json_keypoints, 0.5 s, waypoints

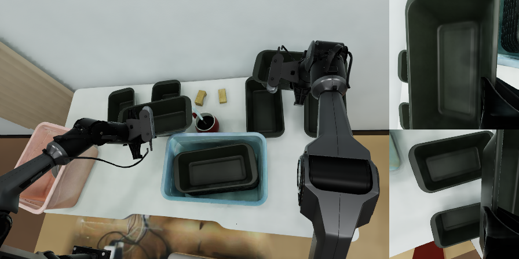R 531 -315 225, 26 13 -96, 95 -20 23, 7. L 386 113 231, 27 -26 -93, -96 -16 -24, 7. Camera 145 -218 880, 35 27 -90, 7 -96 -26
{"right": {"points": [499.1, -331.3, 339.7, 517.8, -312.8, 221.9, 543.2, -318.1, 228.1]}, "left": {"points": [353.5, 144.6, 342.4, 373.5, 111.1, 228.2, 399.3, 115.4, 234.6]}}

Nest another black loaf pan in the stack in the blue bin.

{"right": {"points": [477.1, -327.5, 378.5, 504.4, -312.5, 262.2, 523.2, -316.3, 267.8]}, "left": {"points": [310.8, 87.1, 354.7, 341.4, 52.3, 243.5, 360.2, 55.4, 249.6]}}
